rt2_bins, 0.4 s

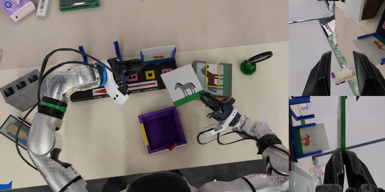R 293 -176 142, 66 72 21, -4 -25 97, 5. L 363 -5 233, 25 -89 -38, -4 39 -92, 28. Camera 70 17 958, 28 -3 -96, -11 -99 0

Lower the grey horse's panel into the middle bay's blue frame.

0 127 159 140 137 121 163 255 104 151 116 122 132 110 164
